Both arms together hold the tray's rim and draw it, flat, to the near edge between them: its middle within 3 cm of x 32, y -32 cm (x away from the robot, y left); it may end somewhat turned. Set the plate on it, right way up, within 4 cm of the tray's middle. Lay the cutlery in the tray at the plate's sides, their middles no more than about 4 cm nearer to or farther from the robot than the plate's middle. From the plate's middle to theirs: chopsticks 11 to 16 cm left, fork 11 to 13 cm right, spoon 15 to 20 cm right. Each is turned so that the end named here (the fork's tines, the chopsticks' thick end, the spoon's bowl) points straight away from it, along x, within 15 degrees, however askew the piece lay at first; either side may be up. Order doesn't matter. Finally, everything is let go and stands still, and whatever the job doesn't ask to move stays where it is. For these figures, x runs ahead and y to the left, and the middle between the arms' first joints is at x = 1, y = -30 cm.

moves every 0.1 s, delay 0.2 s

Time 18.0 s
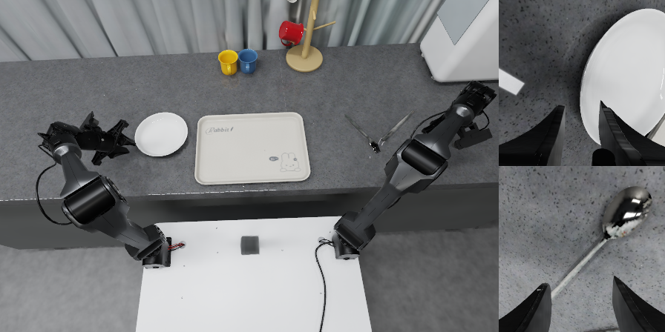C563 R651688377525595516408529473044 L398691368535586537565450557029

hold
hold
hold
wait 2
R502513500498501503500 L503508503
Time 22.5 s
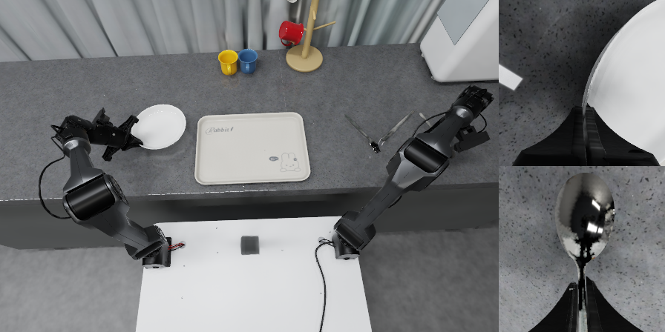C563 R649692376522597514411525462004 L406692372536587534564450559003

R463503503499475501497 L521502496
R463505504499475501497 L519503498
R463506504499475501497 L519503498
R463507504499475501497 L519503499
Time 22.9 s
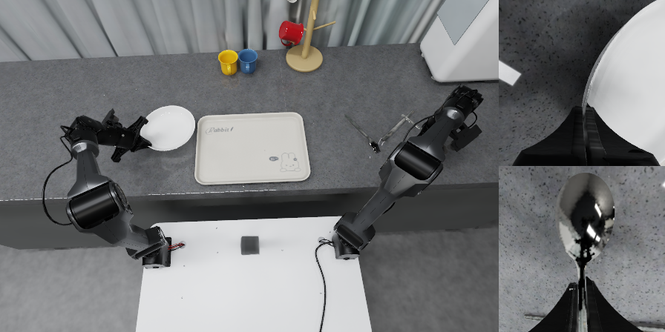C563 R637690376518597519425526439004 L414691370537587533564450558003

R463507504498475501497 L519504499
R463508504498475502497 L518504499
R463508504498475502497 L518504499
R463509504499475502497 L518504499
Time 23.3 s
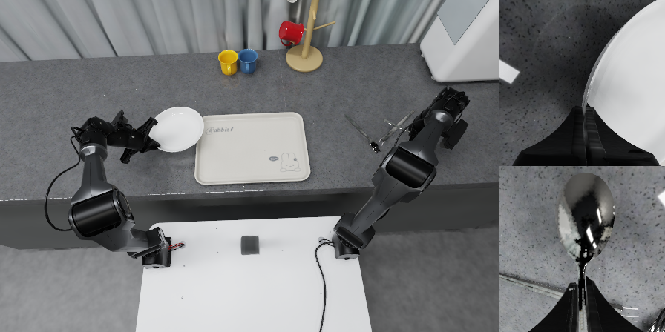C563 R625690377514597522445526420004 L422691369537587532564451558003

R462509504499475502497 L518504500
R462509504498475502497 L518505500
R462509504498475502497 L517505500
R462510504498475502497 L517504501
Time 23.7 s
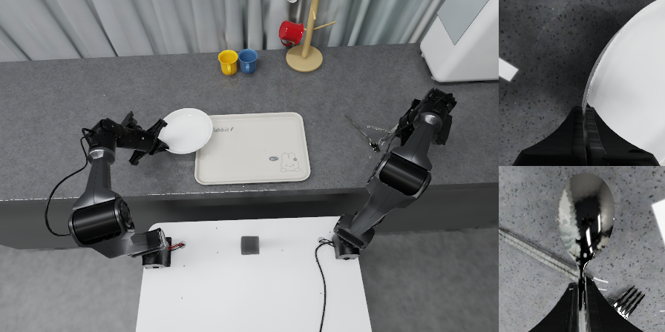C563 R614690377509597525470526408004 L429691367537587532564451558003

R461511503498475502497 L517504501
R460511503498476502497 L517504502
R460510503497476502497 L517504502502498501497
R461510503497476502497 L517504502502498501497
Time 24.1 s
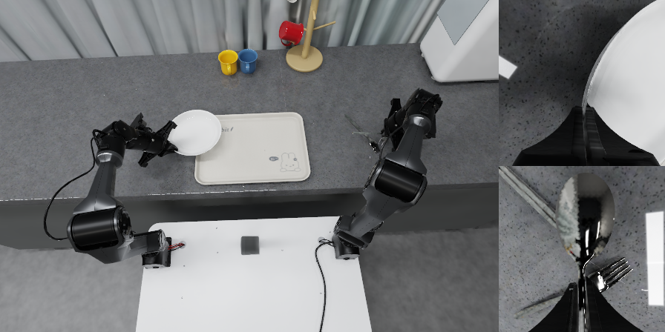C563 R603690377504597526498526403004 L436691365537587531565451559003

R461510502497476503497 L517504503502498501497
R460511501497475503497 L517504503502498502497
R459511500496475503497 L517503503503498502497
R459512500496475503497 L517503504503498502497
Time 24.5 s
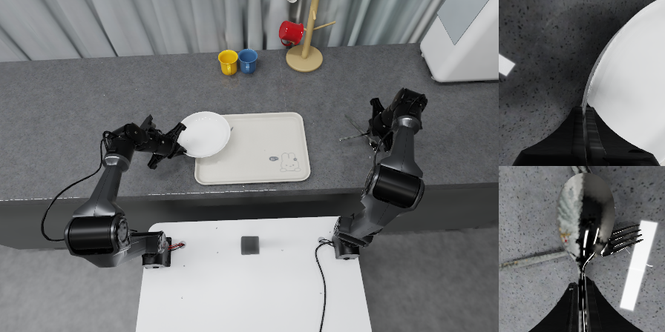C563 R591689378500596526525526407004 L444691363538587531564451559003

R459512499495476502497 L517503505503498502497
R459512499496476502497 L517503505503498502497
R459511499496476502497 L517503505503498501497
R459511499495476502497 L517502506503498501497
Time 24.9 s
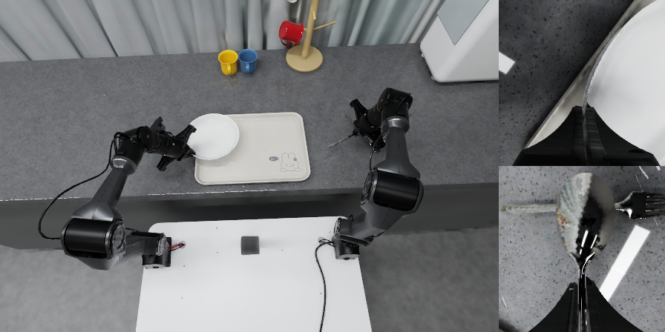C563 R579689378494597525550525417004 L451691362537588530565452559003

R459511499495476502497 L518502506504498502497
R460511498495475502497 L518502506504498502497
R461510499496475501497 L518501508505498502497
R460510500496476501497 L519500509505498501497
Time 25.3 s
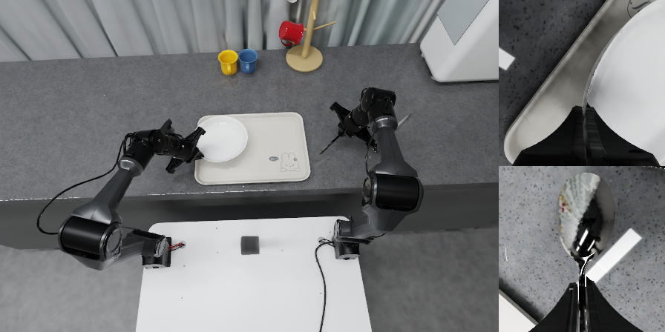C563 R568690378490597523571523434004 L458692359537588529565453560003

R460510501496476501497 L520499509505498501497
R460511500495476501497 L520499510506499501497
R461512500494475500497 L521499511506499501497
R461513500494476500497 L522500512506499501497
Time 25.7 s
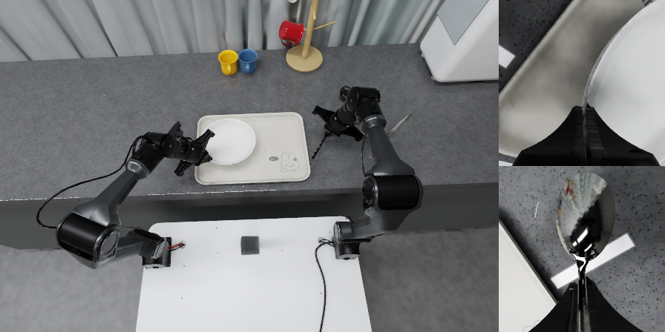C563 R556689378486597521587523456004 L464692357536589529565454561003

R461513500495476500497 L522500512506499501497
R462515499495476499497 L522501512506499500497
R462516499495475499497 L523503512506500500497
R468522499493477498497 L522507513506500500497
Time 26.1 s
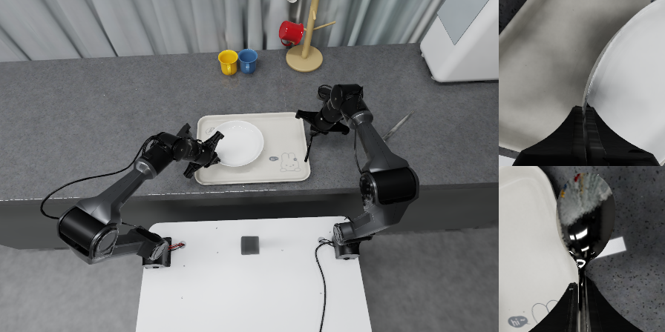C563 R544689379482597518596521481004 L471692356535589529564455562003

R474527498492480498497 L519509514507500500497
R483525497492487498497 L514506515507500500497
R489525497493493499497 L510507514507501500497
R492524498493497500497 L507509513507501501497
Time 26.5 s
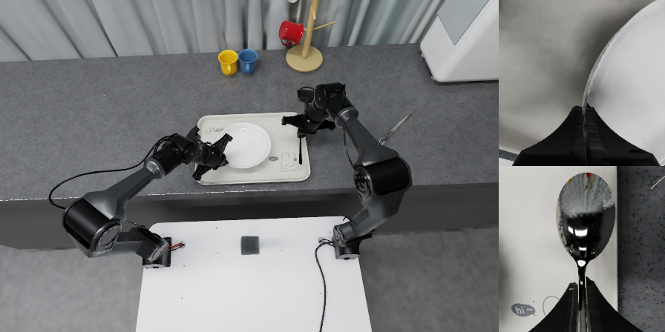C563 R536693378482598511598518503004 L476695356535589529564455562003

R493524499494499500497 L506510513507501501497
R494525497493499500497 L505509513507501500497
R495524497493499500497 L505507514507502500497
R496521496493500500497 L504504513507502500497
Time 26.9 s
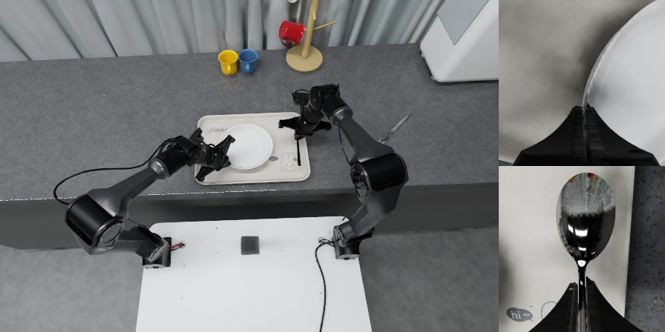C563 R535696379482598510598517505004 L477698356535589529563455563003

R496521496493500500497 L504505513506502500497
R496522495492500500497 L504507512506502500497
R496523495492500500497 L504508513506502500497
R497520495492500500497 L504506513506502500497
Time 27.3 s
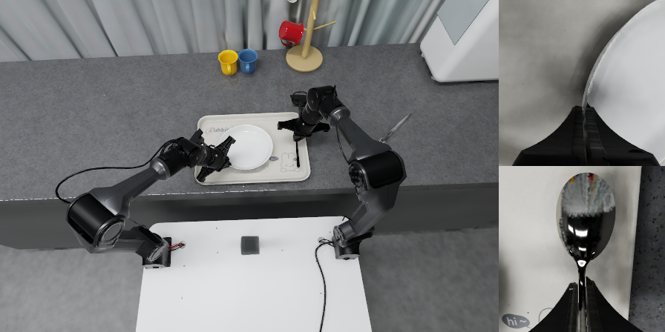C563 R534698379483598509598517505004 L477700356535589529563455563003

R497517495493500500497 L504504511506502501497
R497515495494500500497 L503504510506502501497
R497514495494500500497 L502504510505502501497
R497513495494500500497 L502504510505502501497
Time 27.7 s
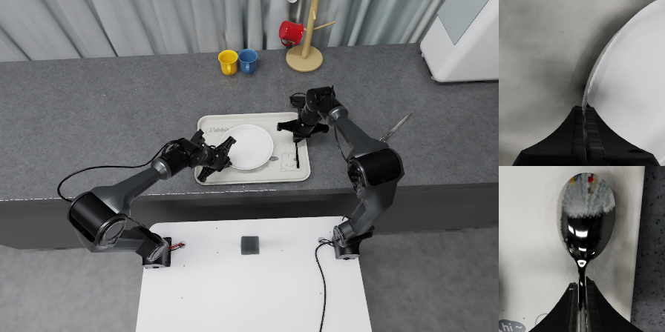C563 R534700379484598507599516505004 L478700357535589530563454562003

R496513495494500501497 L502503510505502501497
R497511495495500501497 L501502508505502501497
R498507495496500501497 L501501505503501501497
R498504496 L501500503
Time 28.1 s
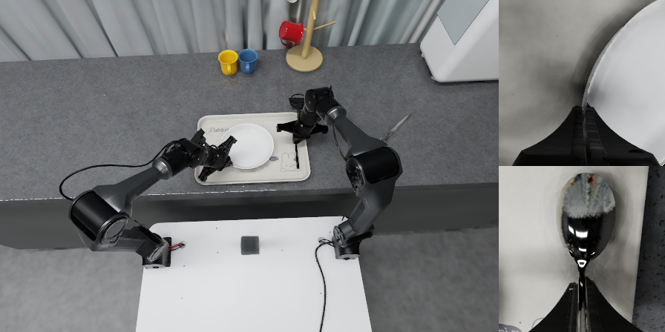C563 R534702379484599505599515505004 L478701359535588532564452560003

R499503497 L501499502
R500502497
R500502498
hold
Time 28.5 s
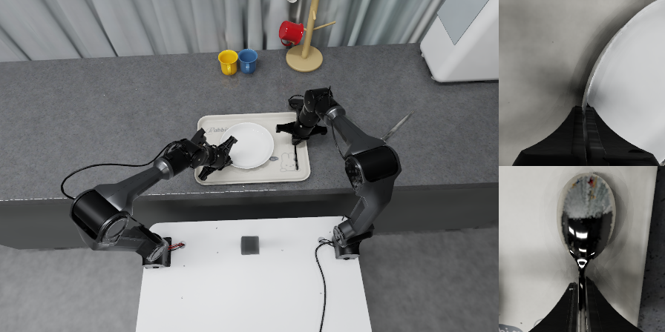C563 R533703378483599503599516504004 L478701359535588533565452559003

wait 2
R501500500500500499514 L501499500500500500519
R501500500500500499512 L501499500500500500519
R501500500500500500507 L500499500500500500513
hold
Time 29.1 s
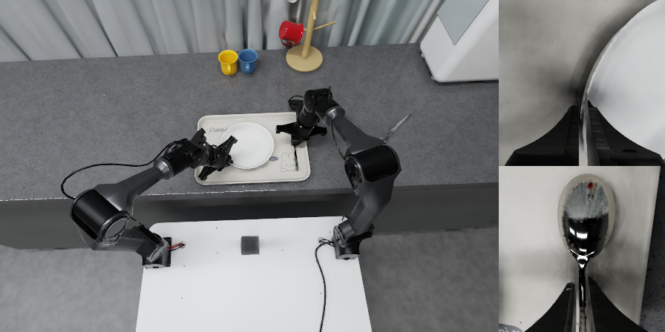C563 R533704378484599502599516504015 L478701359535588533565452559020

R500498500
R500498501
R500498501
R502490500502500500500 L495489496
R503483500503500501500 L490478491
R504477501504506501500 L480472489500500501500
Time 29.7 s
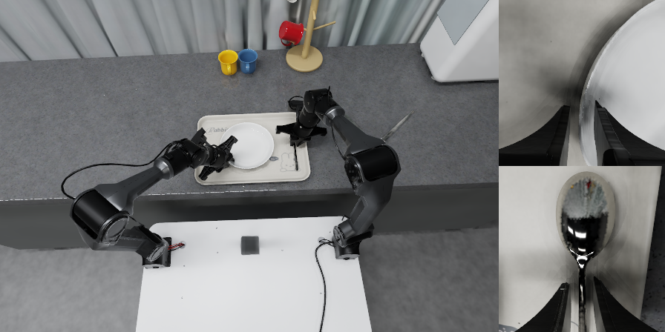C563 R533704378484599502599516504015 L478701359535588533565452559021

R505472502505511502500 L472472489499500503500
R509473503505519502500 L464481492498500504508
R512475503504523502500 L459490495498500504508
R517480504503525502520 L457496497497500504500
